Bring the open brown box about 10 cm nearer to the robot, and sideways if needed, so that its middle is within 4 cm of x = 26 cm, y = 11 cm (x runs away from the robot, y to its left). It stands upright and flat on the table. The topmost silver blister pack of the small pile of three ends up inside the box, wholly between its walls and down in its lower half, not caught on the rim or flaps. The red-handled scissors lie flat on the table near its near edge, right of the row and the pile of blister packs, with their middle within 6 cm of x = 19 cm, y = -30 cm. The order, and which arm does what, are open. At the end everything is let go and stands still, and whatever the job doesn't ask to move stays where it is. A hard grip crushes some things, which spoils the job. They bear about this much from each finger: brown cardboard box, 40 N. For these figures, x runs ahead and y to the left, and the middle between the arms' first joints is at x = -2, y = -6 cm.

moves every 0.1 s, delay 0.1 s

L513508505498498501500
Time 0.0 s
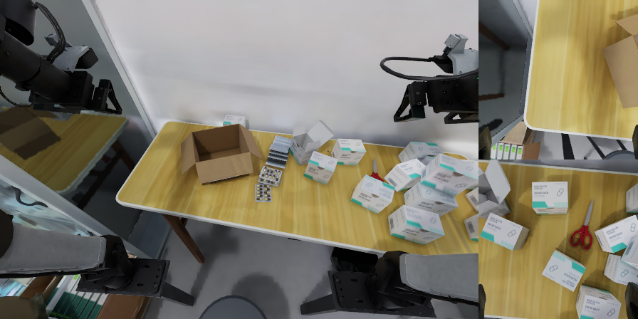C550 R590568330503589545600502490098 L412566340503588548600500494098

L526515509497496503500
L544527516495492504489
L550534522493487505489
L553538527493482507486
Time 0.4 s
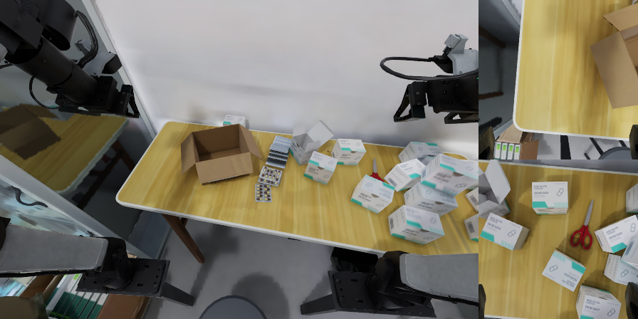C550 R590568330503589545600502490098 L427573343502591542600503491088

L552539529494478508492
L550541527495477508488
L549538527497477508492
L542541525499477508489
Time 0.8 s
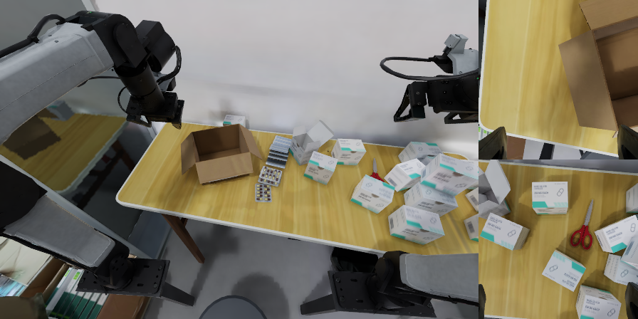C550 R590568330503589545600502490098 L447589350488595530599512502073

L536546522499479508493
L517545513499482507493
L503540508499484506500
L495522504501489504500
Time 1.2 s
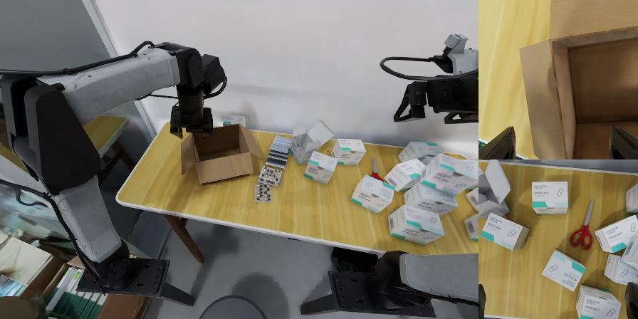C550 R590568330503589545600502490098 L458605356479595524597518516063

L493511501501493504500
L493505500501496503500
L493503499500497504500
L493504498499497504500
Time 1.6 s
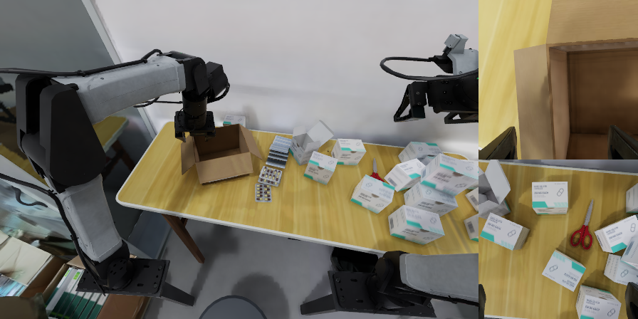C550 R590568330503589545600502490098 L458607356478594524596518521063

L493502498499498504500
L494502498499498503500
L496503497498499503500
L497503497
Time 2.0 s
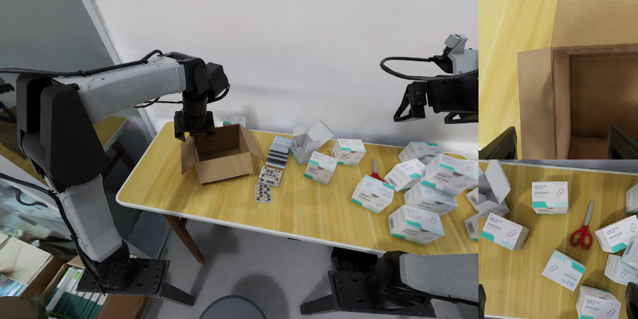C550 R590568330503589545600502490098 L457607356475594524595519523063

L498502497
hold
hold
hold
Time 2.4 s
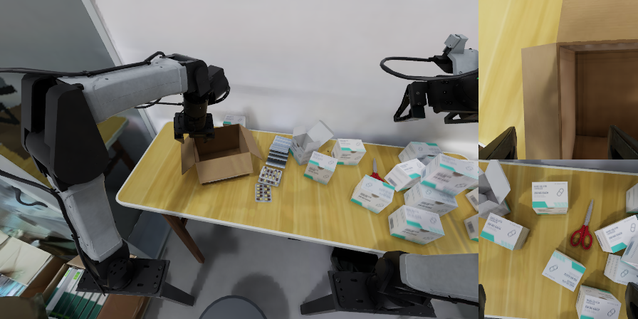C550 R590568330503589545600502490098 L456608356474594523595521522063

L501498501
L501498501
L501498501
L501498501
L501498501
L501498501
L501498501
L497507500
L494517498
L488530495500500501500
L483536494
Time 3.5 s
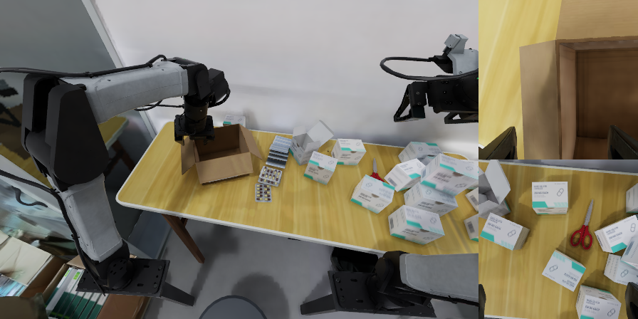C550 R590568330503589545600502490098 L454615353471594519594524522063

L485528498503500500500
L488519502505500498500
L495506506506501498500
L498499505506501498500
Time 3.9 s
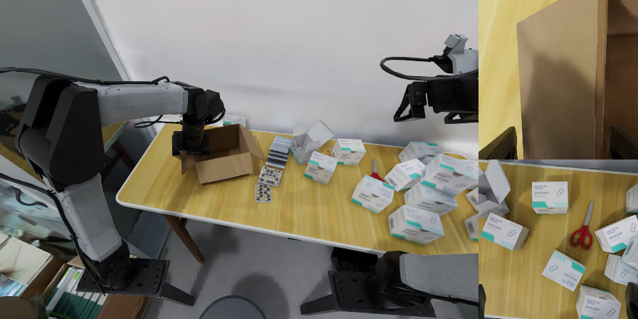C550 R590568330503589545600502490098 L451623352470594518594525523063

L499495505505501498500
L498495502504501499500
L497496500
L497497499
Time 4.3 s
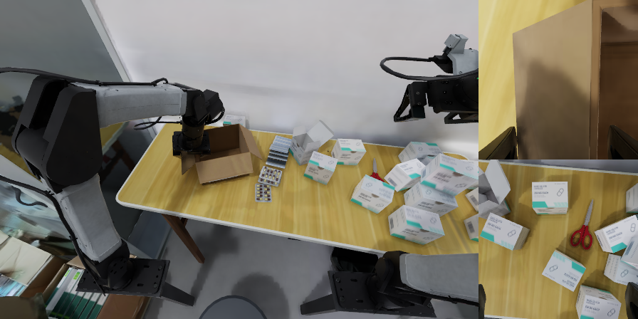C550 R590568330503589545600502490098 L451623353472594521594523523063

L497497500
L498498501
hold
hold
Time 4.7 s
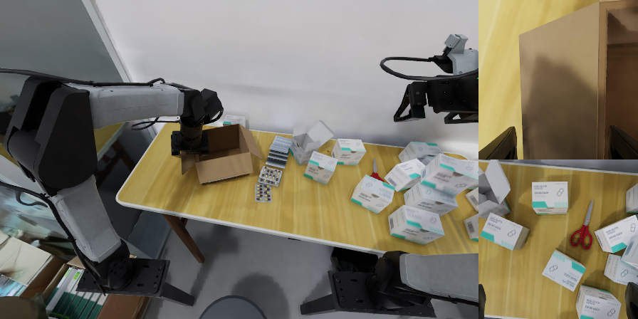C550 R590568330503589545600502490098 L450622353472593523595523523063

hold
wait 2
L500500499500500500495
L500500499500500500495
L500500499500500500489
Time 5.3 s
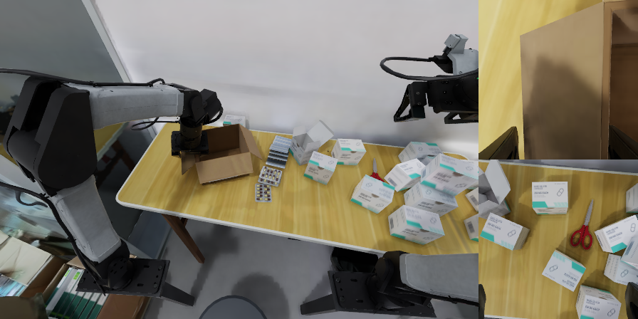C550 R590568330503589545600502490098 L450622353472593523595523523056

L500499500500500500489
L501499500500500500489
L500499500500500500489
L500499500500500500489
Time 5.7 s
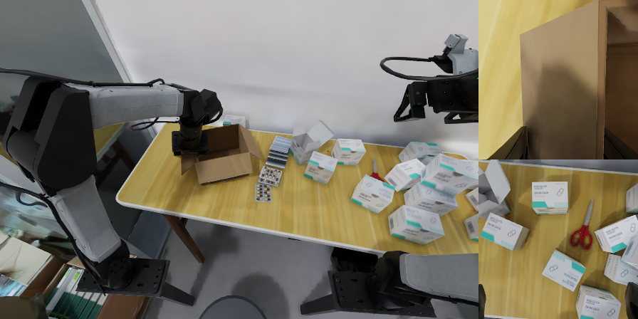C550 R590568330503589545600502490098 L450622353472593523595523523047

L500499500500500500489
L500499500500500500495
L500499500500500500495
L498494497500500500495
